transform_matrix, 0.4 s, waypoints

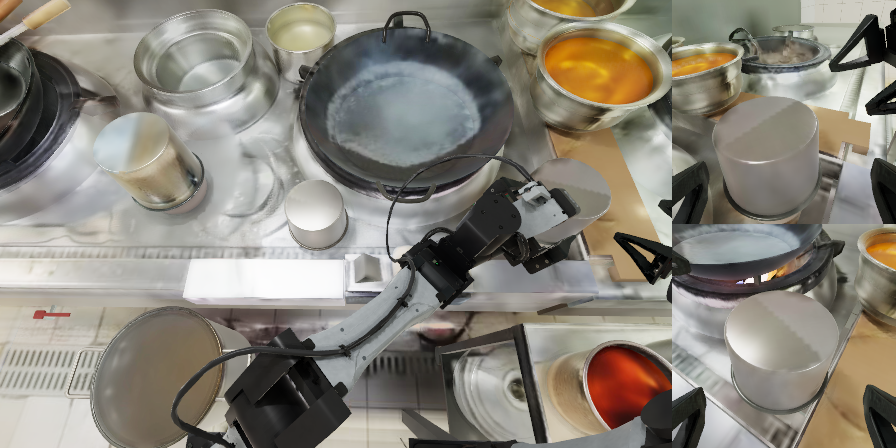R 373 -466 230, 77 49 -41, 55 -83 5, 98. L 390 -311 234, 44 -88 -16, -90 -44 -4, 98. Camera 152 -2 709, 42 5 -91, 2 -100 -5
right matrix: 0.320 0.550 0.771 0.373 0.262 -0.834 0.486 -0.466 0.910 0.047 -0.411 0.230; gripper: 0.098
left matrix: 0.040 -0.898 0.439 0.390 -0.164 -0.439 -0.883 -0.311 0.986 -0.037 -0.165 0.234; gripper: 0.098

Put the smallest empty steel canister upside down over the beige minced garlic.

right matrix: 0.319 0.550 0.772 0.374 0.264 -0.833 0.486 -0.466 0.910 0.048 -0.411 0.231
left matrix: 0.040 -0.902 0.431 0.389 -0.166 -0.431 -0.887 -0.312 0.985 -0.036 -0.167 0.233
